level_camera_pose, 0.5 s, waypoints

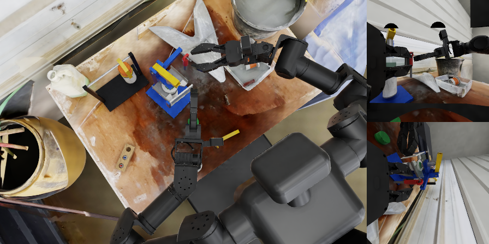R 39 1028 364, -97 25 -6, -6 0 100, 46. L 38 1042 240, 3 0 100, 0 100 0, 26. Camera 1210, 0 99 12, 100 0 0
R510757341403525494494500600046 L509760310503500600500600500026

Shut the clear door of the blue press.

R510757341403525495494500600045 L507760313503500600500600500041
